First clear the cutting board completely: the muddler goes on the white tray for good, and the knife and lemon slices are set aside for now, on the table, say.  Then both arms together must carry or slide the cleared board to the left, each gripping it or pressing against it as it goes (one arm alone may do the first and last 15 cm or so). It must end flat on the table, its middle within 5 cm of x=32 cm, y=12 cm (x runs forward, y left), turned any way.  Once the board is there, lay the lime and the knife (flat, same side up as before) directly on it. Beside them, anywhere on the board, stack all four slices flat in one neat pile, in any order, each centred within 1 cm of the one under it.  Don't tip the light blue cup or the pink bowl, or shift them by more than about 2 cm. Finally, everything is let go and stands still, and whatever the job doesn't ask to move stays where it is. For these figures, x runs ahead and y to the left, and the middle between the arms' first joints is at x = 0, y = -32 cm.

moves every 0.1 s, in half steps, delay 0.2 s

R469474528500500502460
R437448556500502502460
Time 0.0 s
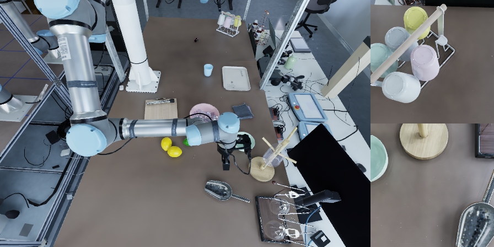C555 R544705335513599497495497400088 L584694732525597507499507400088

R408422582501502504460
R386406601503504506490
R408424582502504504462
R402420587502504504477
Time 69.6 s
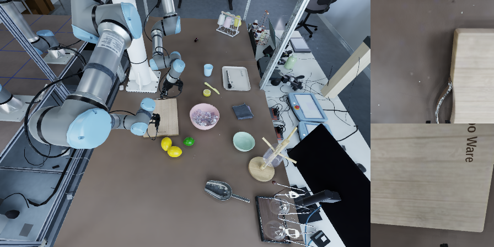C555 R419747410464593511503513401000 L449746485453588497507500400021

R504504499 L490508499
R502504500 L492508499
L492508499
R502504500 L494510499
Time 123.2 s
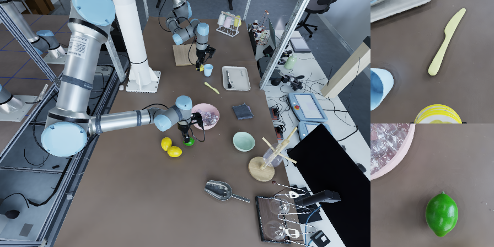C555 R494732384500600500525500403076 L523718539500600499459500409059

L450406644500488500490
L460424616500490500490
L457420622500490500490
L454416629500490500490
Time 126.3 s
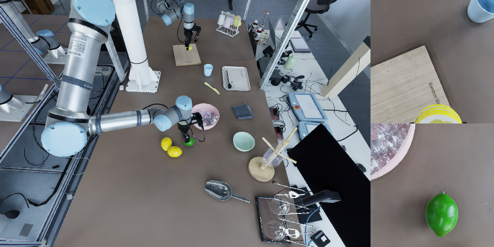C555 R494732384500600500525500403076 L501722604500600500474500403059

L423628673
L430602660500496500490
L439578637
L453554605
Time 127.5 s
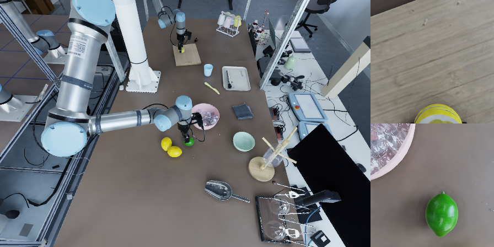C555 R494732384500600500525500403076 L487746638500600500478500403059

L501498496
L501498496
L501498496
L501498496
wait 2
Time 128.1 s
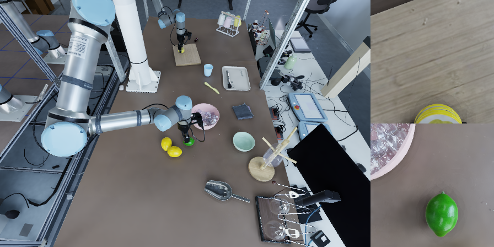C555 R494732384500600500525500403076 L487747638500600500478500403059

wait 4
L500512502
L500524502
L500526502
L500524502
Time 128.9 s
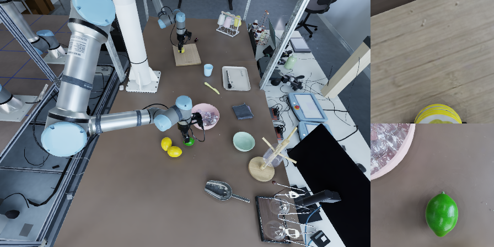C555 R494732384500600500525500403076 L487747637500600500477500403059

L498516500
L498510500
L498508500
L500504500500498500515
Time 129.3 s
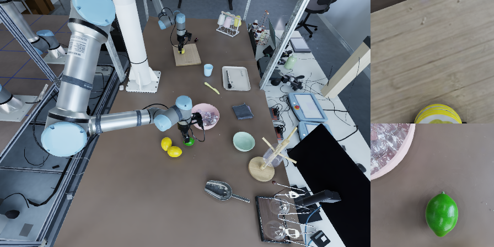C555 R494732384500600500525500403076 L487749638500600500477500403059

L500502500500498500515
L500500500500498500515
L500500500500500500515
L500454500500500500509
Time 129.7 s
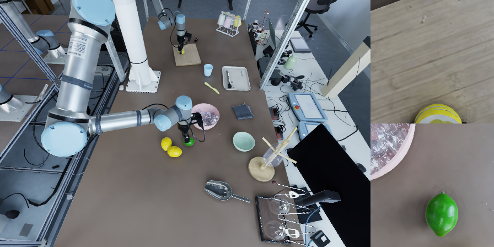C555 R494732384500600500525500403076 L487750638500600500478500402065

L500410502
L515372474500506500500
L528348448500510500500
L547352413500518500463
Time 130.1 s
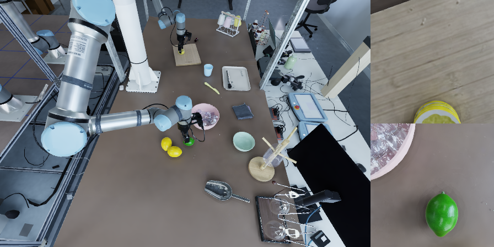C555 R494732384500600500525500403076 L487744637500600500478500402074

L540386422500516500462
L550396403500520500462
L557402390500522500490
L564398373500526500477
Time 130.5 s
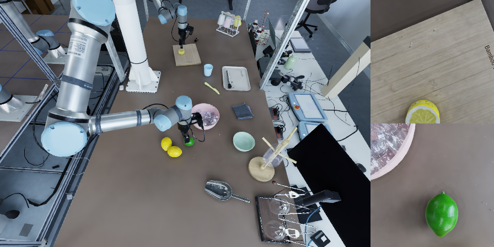C555 R494732384500600500525500403076 L492728628500600500472500404059

L553420396500522500493
L557416390500522500500
L560412384500524500500
L566402371500526500500
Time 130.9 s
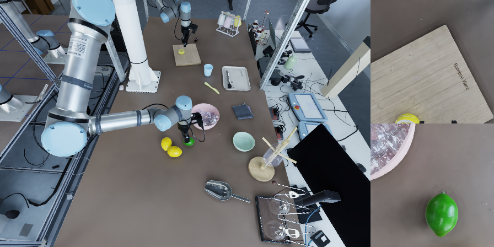C555 R494732384500600500525500403076 L498719616500600500464500407036

L553420396500522500500
L557418392500522500500
L560414385500524500500
L568404372500526500500
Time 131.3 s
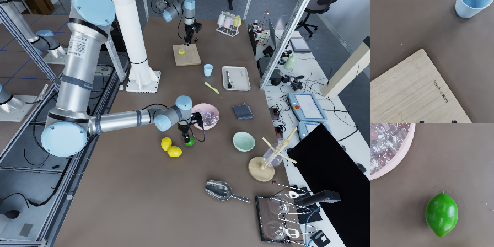C555 R494732384500600500525500403076 L506708600500600500454500411036

L575396359500528500500
L559418390500522500500
L560414387500524500500
L562412383500524500500
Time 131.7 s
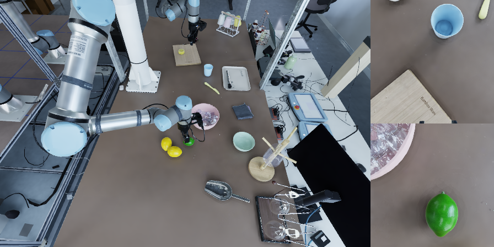C555 R494732384500600500525500403076 L513699587500600500446500416036

L568404370500526500500
L553422396500522500500
L537444427500516500500
L521466459500508500500
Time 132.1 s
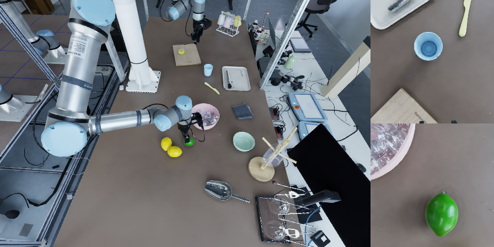C555 R494732384500600500525500403076 L521687571500600500437500423036

L512482480
L507490493
L504494498
hold
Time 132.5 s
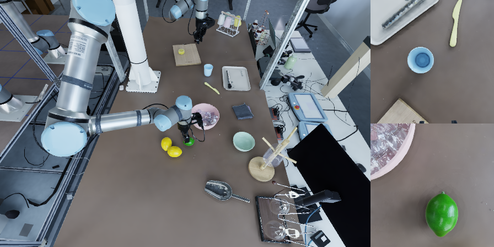C555 R494732384500600500525500403076 L524683565500600500434500425036

L499500504
L499502504
L499504504
L499504504
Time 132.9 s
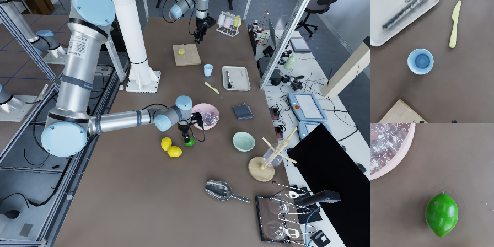C555 R494732384500600500525500403076 L524683565500600500434500425036

L498502502
hold
hold
hold
hold
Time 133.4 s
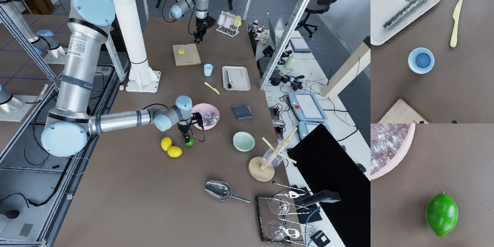C555 R494732384500600500525500403076 L524683566500600500434500425036

L503508492
L517526474500504500500
L535556445
L555592412500508502500
L572626384500510500500
L582658365500514500500
L582684354500514500500
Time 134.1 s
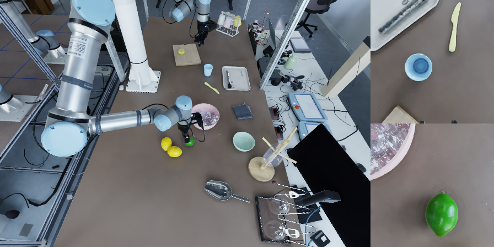C555 R494732384500600500525500403076 L528690559500600500433500426036

L578700355500516500500
L557658390500512500500
L547658397500512500500
L537654409500512500500
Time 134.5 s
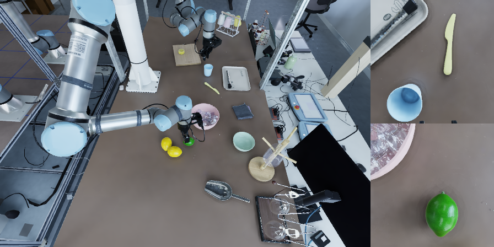C555 R494732384500600500525500403076 L538712542500600500428500430036

L530652416500512500500
L523638427500510500500
L515608444500508500500
L509572463
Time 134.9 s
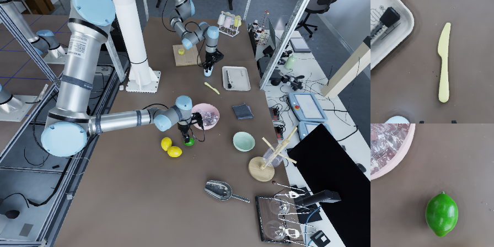C555 R494732384500600500525500403076 L543730531500600500425500434036

L505542479
L502522488
L501510494
L499504496
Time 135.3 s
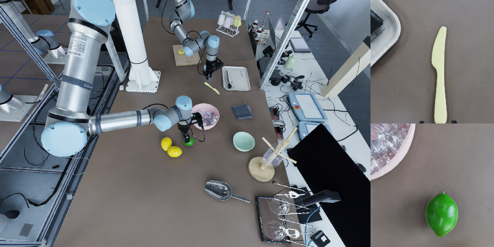C555 R494732384500600500525500403076 L544738527500600500424500435036

hold
hold
hold
hold
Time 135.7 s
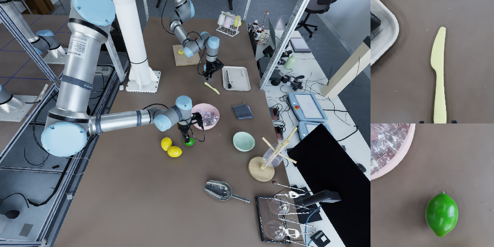C555 R494732384500600500525500403076 L544739527500600500424500436036

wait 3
L505520491
L515560474
L521600457
L520610455
L516588466
L509558479
L505532489
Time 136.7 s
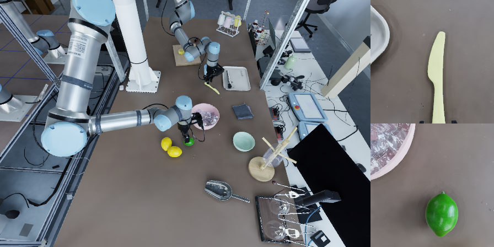C555 R494732384500600500525500403076 L546750522500600500424500436036

L503516494
L501508496
hold
hold
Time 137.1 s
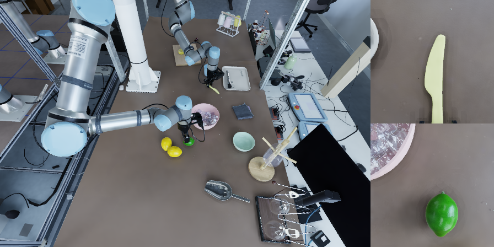C555 R494732384500600500525500403076 L547754521500600500424500436036

hold
hold
hold
hold
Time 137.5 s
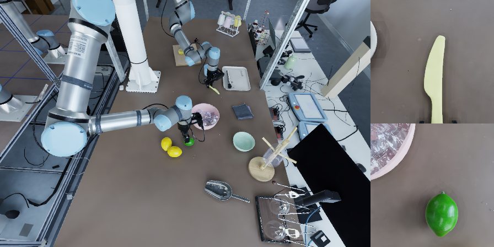C555 R494732384500600500525500403076 L547754520500600500424500435036

hold
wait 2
L501502504
L501502504
hold
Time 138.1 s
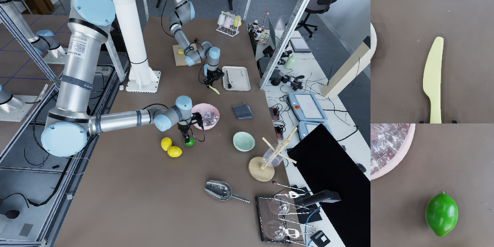C555 R494732384500600500525500403076 L546754520500600499424500436036

hold
hold
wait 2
L502500500500500500464
L502500500500500500464
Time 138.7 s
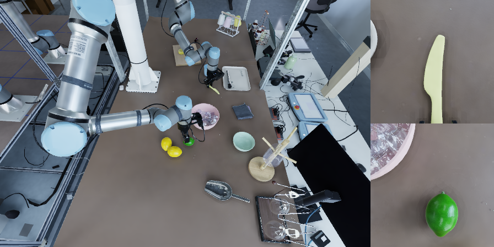C555 R494732384500600500525500403076 L546754521500600500424500435036

L502500500500500500464
hold
L502498500500500500479
L500498498500500500484
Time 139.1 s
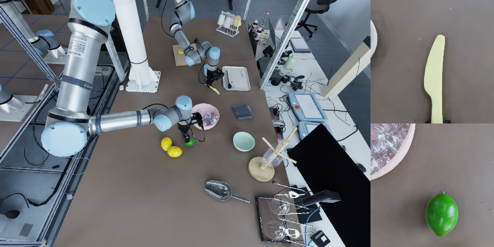C555 R494732384500600500525500403076 L547754521500600500424500436017

L500464498500500500484
L500428498500500500484
L496382515500502500490
L490352534500504500490
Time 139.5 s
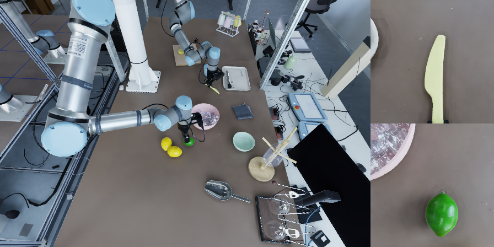C555 R494732384500600500525500403076 L547752520500600500424500436017

L486330550500506500490
L485364544500506500490
L484358550500508500490
L483352555500508500490
